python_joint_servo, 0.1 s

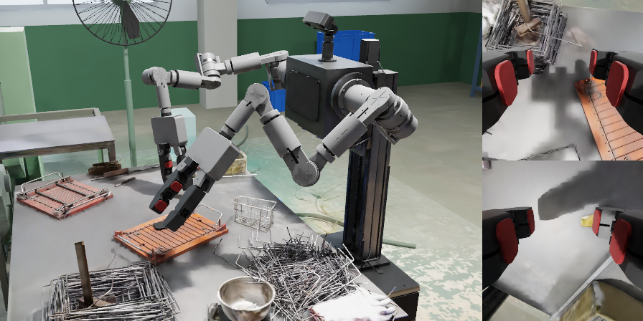R joints -12 76 44 -37 63 104 -6, 515 -248 38, -8 21 -97, 36 -91 -22, 106. L joints -133 -99 127 -103 12 112 -39, 691 320 192, 68 8 -73, 9 -100 -2, 106. Camera 949 1676 859, -32 -88 -34, -94 34 0
right.servo_j([-0.214, 1.328, 0.761, -0.639, 1.097, 1.810, -0.104])
right.gripper.move(0.106)
left.servo_j([-2.328, -1.735, 2.216, -1.798, 0.203, 1.949, -0.688])
left.gripper.move(0.106)

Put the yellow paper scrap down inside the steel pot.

right.servo_j([-0.213, 1.368, 0.751, -0.643, 1.097, 1.824, -0.163])
left.servo_j([-2.228, -1.737, 2.329, -1.895, 0.261, 1.903, -0.710])
